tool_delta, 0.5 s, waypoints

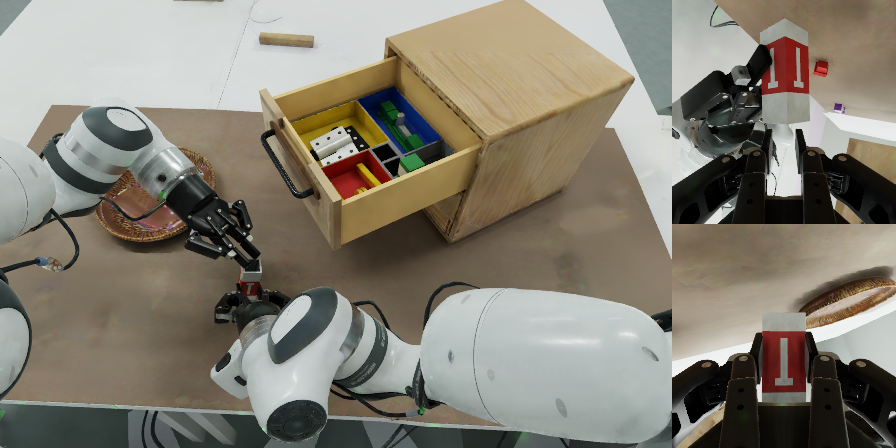R -160 736 368, -34 55 76, -93 -29 -20, 32. L -152 664 396, 70 43 -57, 52 25 82, 24. Camera 862, 0 82 57, 100 0 0

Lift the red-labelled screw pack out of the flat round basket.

R500500500500500500489 L498498500500501501500
